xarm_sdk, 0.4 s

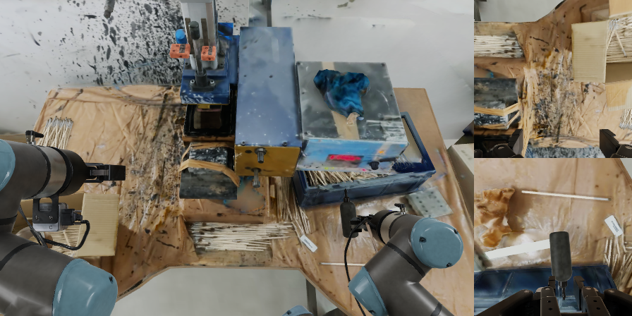R 385 -314 174, 46 1 -89, -10 99 -4, 25. L 378 290 405, 46 0 -89, -2 100 -1, 88. Camera 81 -5 975, 51 3 -86, 4 -100 -1
right.set_servo_cartesian([385.4, -314.3, 174.4, -177.5, 27.3, -173.3])
right.set_gripper_position(247)
left.set_servo_cartesian([377.7, 289.8, 404.6, -179.2, 27.6, -178.3])
left.set_gripper_position(850)

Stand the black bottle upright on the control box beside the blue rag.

right.set_servo_cartesian([397.6, -316.0, 162.3, -178.5, 26.0, -170.0])
right.set_gripper_position(784)
